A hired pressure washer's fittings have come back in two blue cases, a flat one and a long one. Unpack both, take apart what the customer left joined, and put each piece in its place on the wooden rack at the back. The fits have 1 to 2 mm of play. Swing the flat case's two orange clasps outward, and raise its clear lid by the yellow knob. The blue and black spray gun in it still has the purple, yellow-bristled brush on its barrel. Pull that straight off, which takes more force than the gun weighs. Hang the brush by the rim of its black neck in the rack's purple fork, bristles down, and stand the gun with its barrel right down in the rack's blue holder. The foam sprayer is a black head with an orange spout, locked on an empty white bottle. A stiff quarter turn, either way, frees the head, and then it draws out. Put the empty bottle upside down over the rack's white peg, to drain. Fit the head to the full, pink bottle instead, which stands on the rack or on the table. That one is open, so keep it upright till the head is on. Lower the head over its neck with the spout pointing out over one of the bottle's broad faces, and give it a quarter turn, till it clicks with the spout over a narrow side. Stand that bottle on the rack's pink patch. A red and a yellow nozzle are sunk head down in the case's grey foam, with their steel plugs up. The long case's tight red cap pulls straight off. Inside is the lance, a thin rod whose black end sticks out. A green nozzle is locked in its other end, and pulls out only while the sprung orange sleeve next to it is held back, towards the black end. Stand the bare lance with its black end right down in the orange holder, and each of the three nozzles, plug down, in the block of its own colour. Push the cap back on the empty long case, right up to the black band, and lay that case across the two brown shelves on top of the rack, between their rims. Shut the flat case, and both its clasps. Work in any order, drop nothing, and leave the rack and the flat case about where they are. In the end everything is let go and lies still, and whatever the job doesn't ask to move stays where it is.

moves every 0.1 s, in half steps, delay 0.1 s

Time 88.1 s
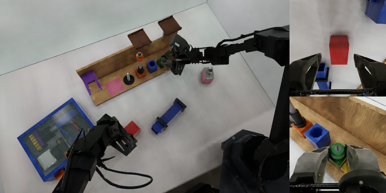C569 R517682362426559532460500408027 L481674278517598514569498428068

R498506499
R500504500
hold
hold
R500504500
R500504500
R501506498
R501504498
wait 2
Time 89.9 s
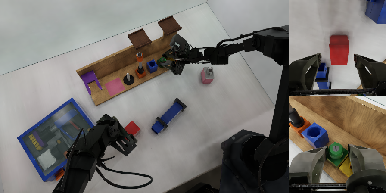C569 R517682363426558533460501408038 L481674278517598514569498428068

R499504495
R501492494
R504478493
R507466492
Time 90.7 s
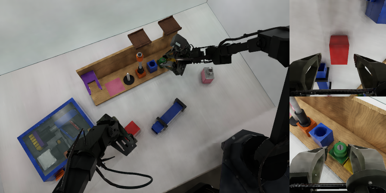C569 R518680360426560530462499407038 L481674278517598514569498428068

R507464497487532499500
R504460489485538498500
R499462478485538498500
R499462474484538500526
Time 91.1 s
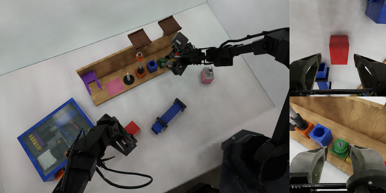C569 R520678359434566536446492416038 L481674278517598514569498428068

R500462469482540499526
R503466464482540499515
R500466461484540500500
R500468453484540500500
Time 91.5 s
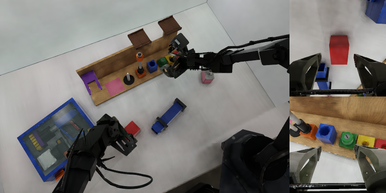C569 R521675352445572542427484433064 L481674278517598514569498428068

R502470450481540500500
R502472443481538500500
R501474440482538499500
R501478436482538499500
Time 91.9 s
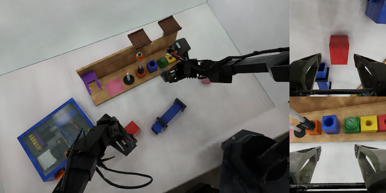C569 R522673342457579544413478456064 L481674278517598514569498428068

R502480431482538499500
R503482429482538499500
R503484429482538499500
R503488429482540499500
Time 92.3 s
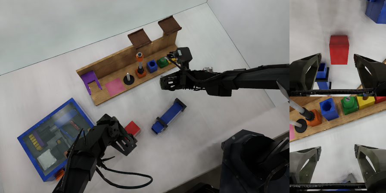C569 R522671330470585543405476480064 L481674278517598514569498428068

R503488429479540499500
R502490431480538498500
R502494434480540498500
R503498437481540496500
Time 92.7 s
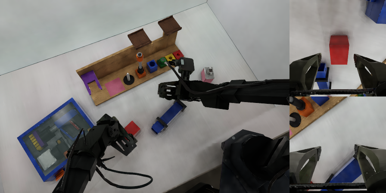C569 R523671318482591538403477507064 L481674278517598514569498428068

R503498441482538494500
R500498449482538494500
R497496459484538495500
R493494477492526498500
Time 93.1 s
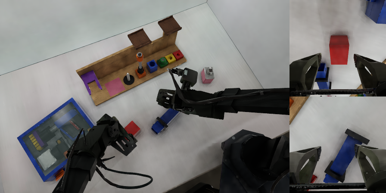C569 R525672307495595529407485534064 L481674278517598514569498428068

R492496481492524498500
R492500481490526497500
R493502484490524497500
R493502484491524495500
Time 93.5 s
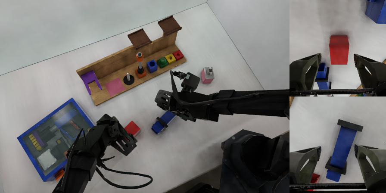C569 R525672302502597524414490549064 L481674278517598514569498428068

R494502487491526495500
R494502487491526495500
R493504489491530495500
R494504490491534492500
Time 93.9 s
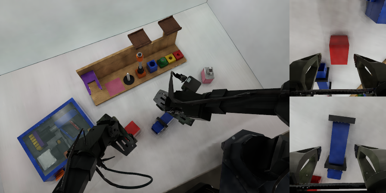C569 R526674300510598517423497563064 L481674278517598514569498428068

R492502493491524495500
R492500498497510498500
R492496502
R492496502
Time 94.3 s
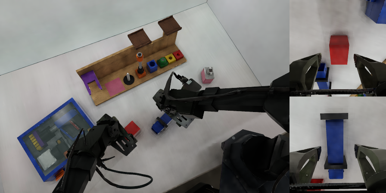C569 R526675298516598511431503572064 L481674278517598514569498428068

R491496504
R491496504
R495496501
R495498501
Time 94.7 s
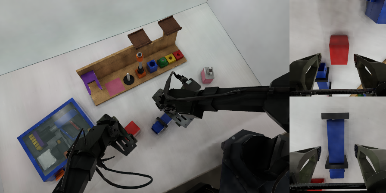C569 R525674298515598512431502572064 L481674278517598514569498428068

R497498501
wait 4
L501504503
L500506504503498499500
R502510501 L500506504
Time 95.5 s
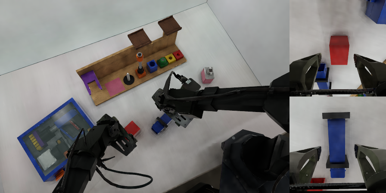C569 R525674298515598512431502572064 L481674278517597515569499428068

R502522504500502500500 L501502503
R505522503
R510524503 L503514499
R512526503 L503526502
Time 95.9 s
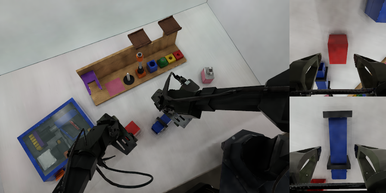C569 R524677299514598512431501573064 L481675279517597516570499428068

R512526503 L504528505
R515528502 L506530506
R517530503 L508530507
R514528504 L509528508
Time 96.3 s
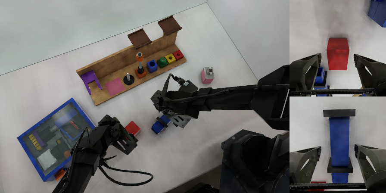C569 R524680299513598513431500572064 L481680279517597515570499429068

R517528503 L511526509
R520530502 L513528510
R518528501 L513526510
R519524500 L513520505
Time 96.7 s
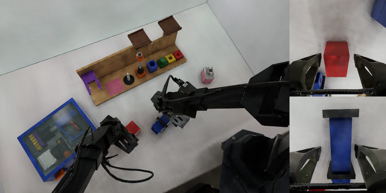C569 R524684300513598513431500572064 L481685280517597515571499429068

R517520499 L510512503
R519516500 L510506503
R519512500 L510502503
R517508499 L508498502
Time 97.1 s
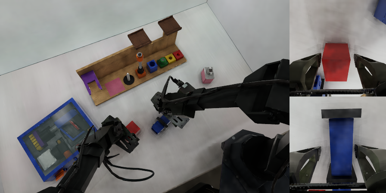C569 R524686300513598513431500572064 L481688281517597515571499429068

R517506499 L508498502
R517506499 L508498502
R514506497 L507498500
R508504498499502497460 L503498502500502500460
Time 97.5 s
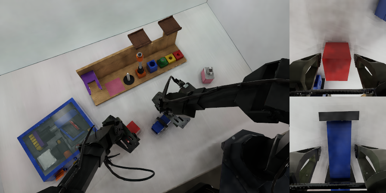C569 R525686300514598512431501573064 L482687281517597515570499429068

R503502499498500499460 L500500500500502500460
R501500498500500500460 L500500500500500500460
R500500500500500500465 L500500500500500500460
R502500501500500500465 L501500498500500500460
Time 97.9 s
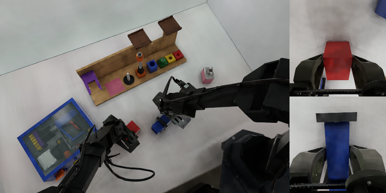C569 R526687300515598512432502573037 L483687281517597515570499428046

R500500500500500500465 L500500500500500500460
L500492500
L500484500
L498484499
L501486503
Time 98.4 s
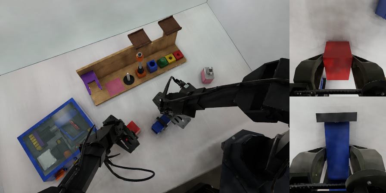C569 R526687300515598512432502573037 L482687281517597514569498428046

L511484497
L520480491503496499490
L526480483
L526484480503496499490
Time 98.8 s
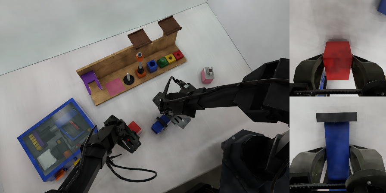C569 R526687300515598512432502573037 L484686280517597515570499429046

L524492479
L521496480500500500490
L521498480
L517498482
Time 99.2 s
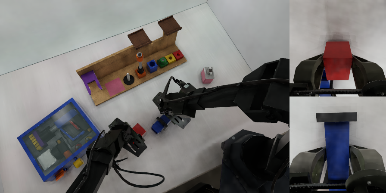C569 R526687300515598512432502573037 L489685278517597516571499429046

L517498482
L516498484499500502490
L514500485
L511500486
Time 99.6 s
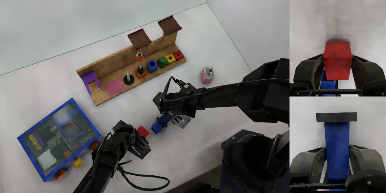C569 R526687300515598512432502573037 L492686276517597515571499429046

L507498488
L506498490
L508498491
L509498493
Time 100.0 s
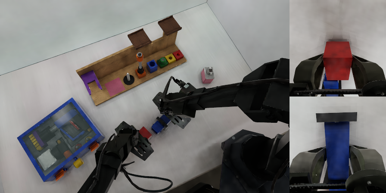C569 R526687300515598512432502573037 L494686275517597515570499429046

L509500493
L509500493
L510500494
L510502494
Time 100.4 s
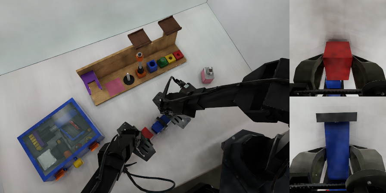C569 R526687300515598512432502573037 L496686274516597515570499429046

L509504496
L509504496
L511504497
L511504497
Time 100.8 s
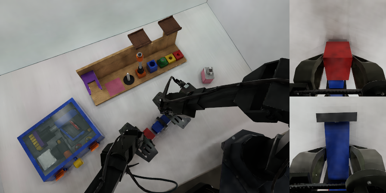C569 R526687300515598512432502573037 L497686274516598515570499429046

L509502501
L504500500
hold
hold
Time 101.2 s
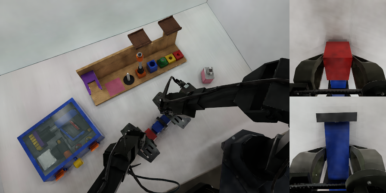C569 R526687300515598512432502573037 L499686273516598515570499429046

hold
hold
L503500507502502497490
L506500510
L507500511
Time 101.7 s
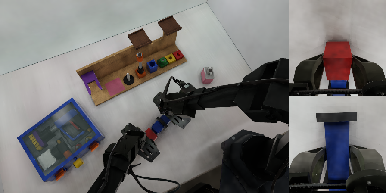C569 R526687300515598512432502573037 L499686274517597515570499429046

L504500509
L503500507
L504502505
L506502506
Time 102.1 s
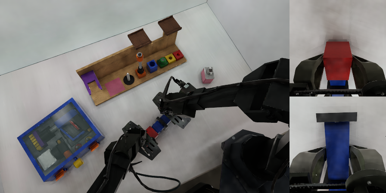C569 R526687300515598512432502573037 L500686276518597516570499428046

L506500506
L506500506
L505502503
L509500505
